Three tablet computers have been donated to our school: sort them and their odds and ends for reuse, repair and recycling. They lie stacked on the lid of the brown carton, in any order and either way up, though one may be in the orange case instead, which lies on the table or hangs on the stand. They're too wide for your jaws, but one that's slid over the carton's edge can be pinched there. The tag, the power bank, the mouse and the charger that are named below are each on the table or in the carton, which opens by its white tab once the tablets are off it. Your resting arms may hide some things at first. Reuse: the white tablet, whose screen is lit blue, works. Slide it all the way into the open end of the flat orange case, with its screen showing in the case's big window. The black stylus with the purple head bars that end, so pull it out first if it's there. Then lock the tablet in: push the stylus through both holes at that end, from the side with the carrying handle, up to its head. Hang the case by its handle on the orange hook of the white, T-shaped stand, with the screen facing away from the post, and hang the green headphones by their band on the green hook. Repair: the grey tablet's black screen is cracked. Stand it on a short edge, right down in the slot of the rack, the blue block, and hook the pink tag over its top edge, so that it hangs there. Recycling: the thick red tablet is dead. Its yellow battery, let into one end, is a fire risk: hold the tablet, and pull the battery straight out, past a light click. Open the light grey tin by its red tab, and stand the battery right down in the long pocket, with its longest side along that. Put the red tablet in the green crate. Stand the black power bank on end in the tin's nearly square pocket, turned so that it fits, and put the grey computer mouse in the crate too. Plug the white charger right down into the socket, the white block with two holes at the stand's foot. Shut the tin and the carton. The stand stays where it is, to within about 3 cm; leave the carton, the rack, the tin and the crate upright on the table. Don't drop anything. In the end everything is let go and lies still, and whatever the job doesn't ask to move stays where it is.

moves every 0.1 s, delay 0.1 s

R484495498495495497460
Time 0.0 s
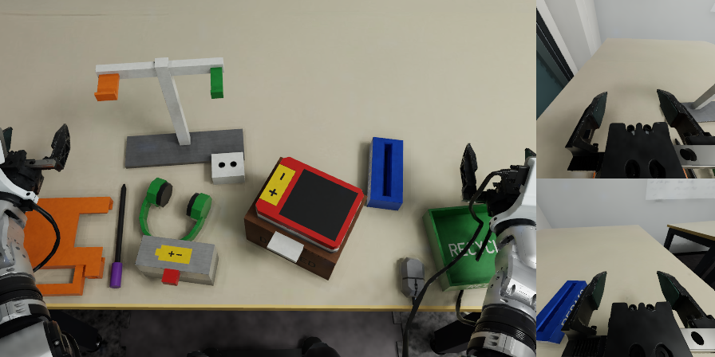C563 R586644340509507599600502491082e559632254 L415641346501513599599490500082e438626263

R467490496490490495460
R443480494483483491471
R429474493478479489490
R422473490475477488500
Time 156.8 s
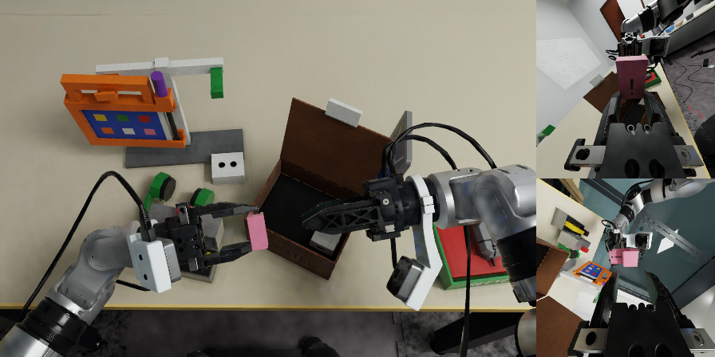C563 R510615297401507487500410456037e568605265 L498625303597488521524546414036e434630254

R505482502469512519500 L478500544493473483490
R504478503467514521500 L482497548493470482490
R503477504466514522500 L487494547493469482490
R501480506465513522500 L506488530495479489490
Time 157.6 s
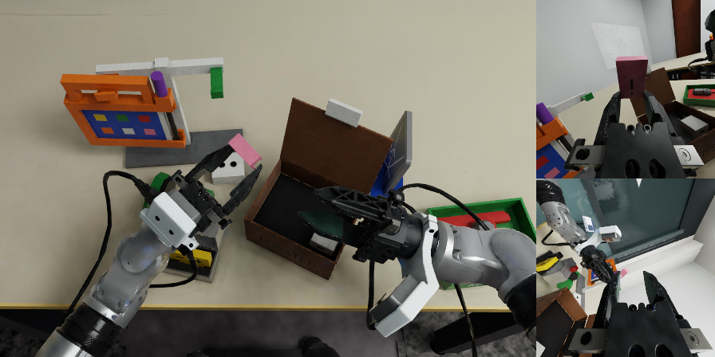C563 R509608301409469527538412527036e573608256 L496619322572470563569523432036e441635255

R493505519462512520500 L508497497
R492508519462511520500 L506498497
R492510518462511520500 L505498497
R493509515466510517500 L505499497
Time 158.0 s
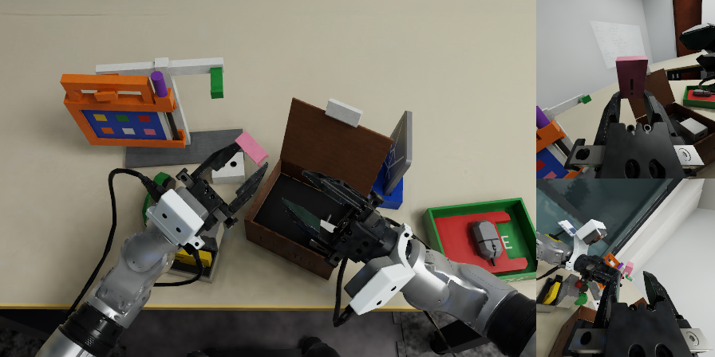C563 R506609307421467552561442554036e573610256 L498619322572470563569523432035e441635255

R495509513471509514500 L504499498
R497507509480506509500e498507500 L503499499
R498505506487504507500
R500501504494502503500
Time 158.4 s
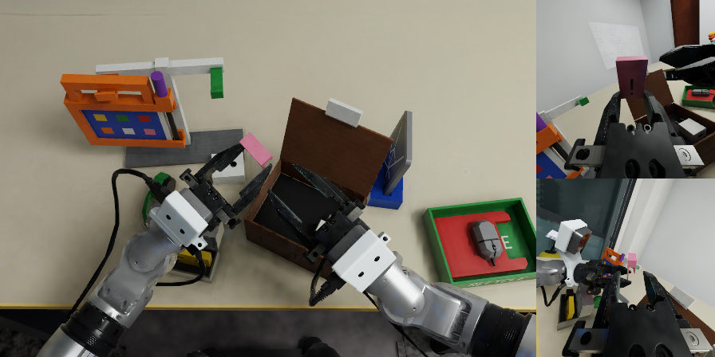C563 R504612310430474567571467562036e572612256 L499619322573470562568524431035e441635255

R500498502
R501498501
R501497500
R501498500
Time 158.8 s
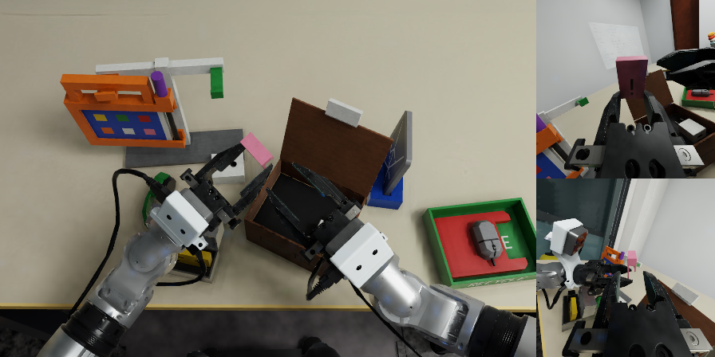C563 R504612311430475567572469562036e572612256 L499619322573470562568524431035e441635255

R502498500
R501498500
hold
hold
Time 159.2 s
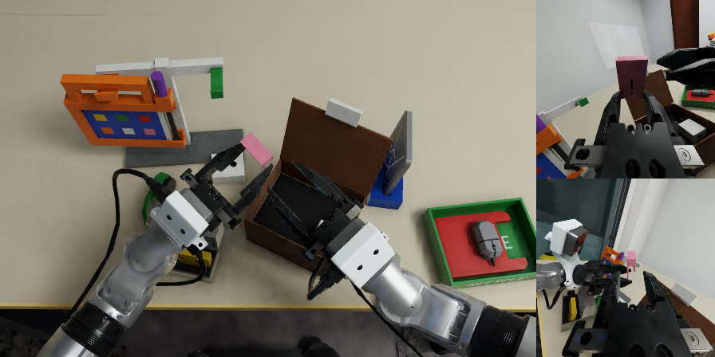C563 R504612311430475567572468562036e572612256 L499619322573470562568525431035e441635255

hold
hold
R496498504501503501500
R492496507502505501500
R489495509502504501500
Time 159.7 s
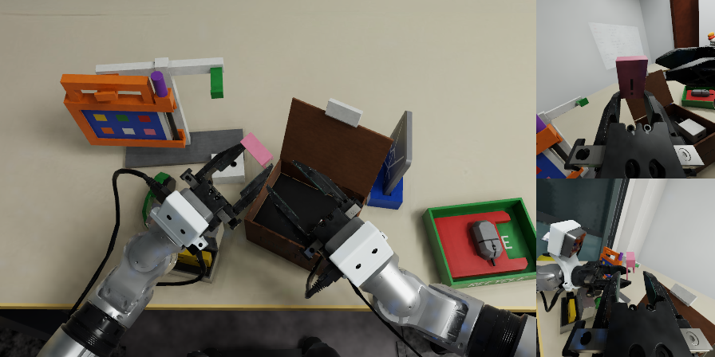C563 R503611312433473570574470560036e571613257 L499619322573470562568525431035e441635255

R490496509
R492497508
R496500507
R496500506
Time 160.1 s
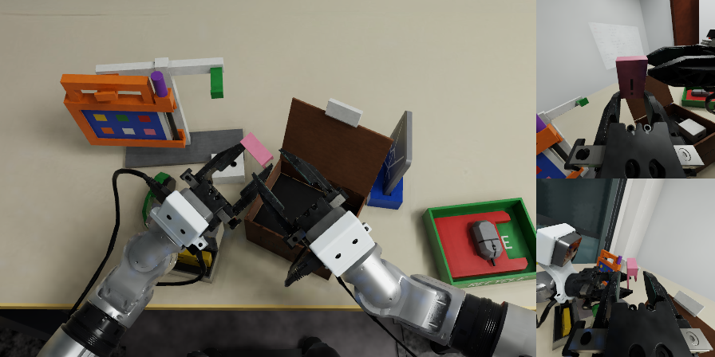C563 R500610314434472570575468558036e569614260 L499619322573470562568525431035e441635255

R496499506
R495498507
R495499507
R496499506
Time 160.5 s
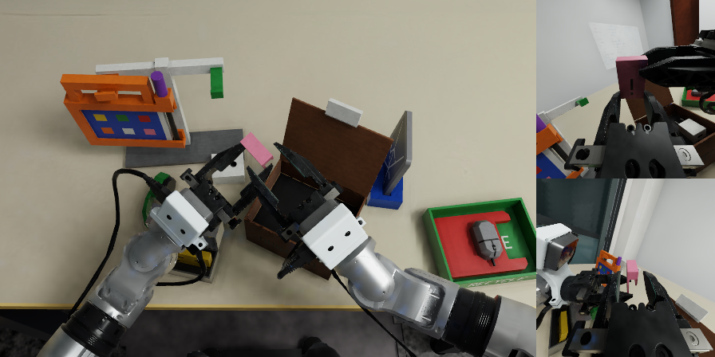C563 R498609316434472570575469558036e568614261 L499619322573470562568525431035e441635255

R498500504
R499500502
R499500501500499500464
R499500501500499500464
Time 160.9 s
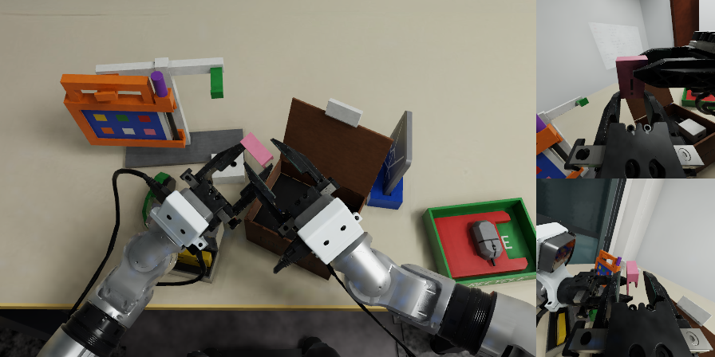C563 R498609317434473570575468558019e567615262 L499619322573470562568524431035e441635255

R499499501500500500477
R499499500500500500485
R499499500500500500485
R500499500500500500485
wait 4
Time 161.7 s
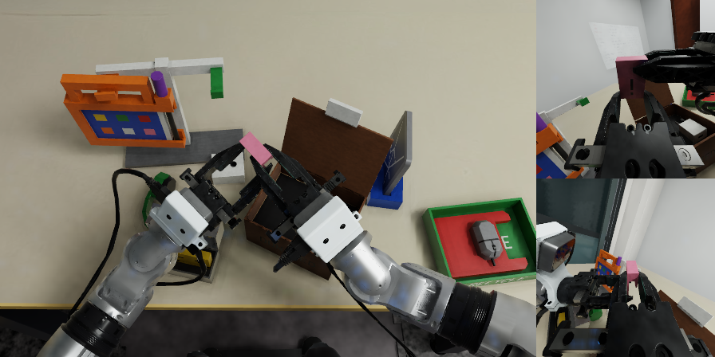C563 R498609317434473570575468558016e567614262 L499619322572470562569524432035e441635255

L498500500500500500516
L497500500500500500516
L497500500500500500514
L496500501
L487504494
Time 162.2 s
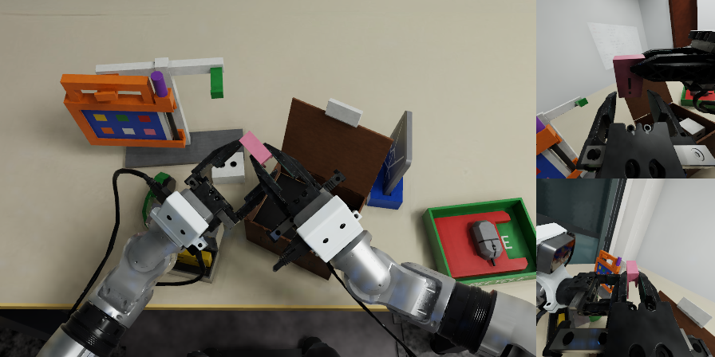C563 R498609317434473570575468558016e567614262 L499619321574470561568525431050e440635254

L478508486
L472509480
L473505479
R510490510498508503490 L482506487495501506506
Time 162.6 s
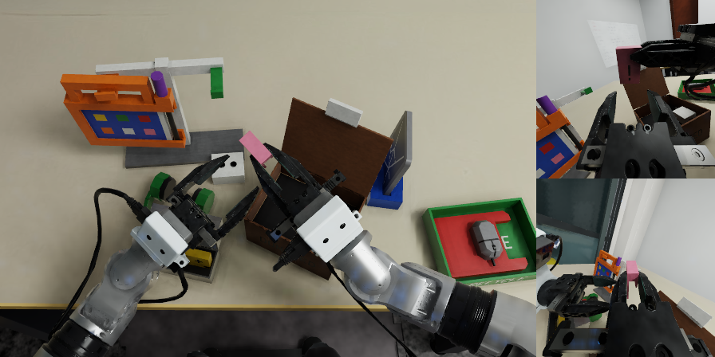C563 R498609317434473570575468558016e567614263 L491623315573472562568525431050e435634249

R520480521496517505490 L490507495488502513506
R534465535493529508490 L496514499478504523500
R542456543492536510490 L497519500472504528500
R552458547489541511490 L496524499469504531500
